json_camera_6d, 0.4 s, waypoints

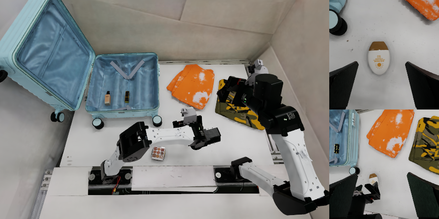R 264 -65 724, -20 -50 84, 95 10 28, 95. L 106 95 916, -17 -41 90, 97 -21 9, 89. Camera 941, -1 -51 -86
{"right": {"position": [0.264, -0.065, 0.724], "rotation": [0.224, -0.859, -0.460, 0.955, 0.098, 0.281], "gripper": 0.095}, "left": {"position": [0.106, 0.095, 0.916], "rotation": [-0.151, -0.890, -0.430, 0.975, -0.207, 0.086], "gripper": 0.089}}

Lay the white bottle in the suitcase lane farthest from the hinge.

{"right": {"position": [0.263, -0.065, 0.724], "rotation": [0.223, -0.859, -0.461, 0.955, 0.098, 0.281], "gripper": 0.095}, "left": {"position": [0.103, 0.112, 0.947], "rotation": [-0.127, -0.865, -0.485, 0.964, -0.222, 0.143], "gripper": 0.089}}
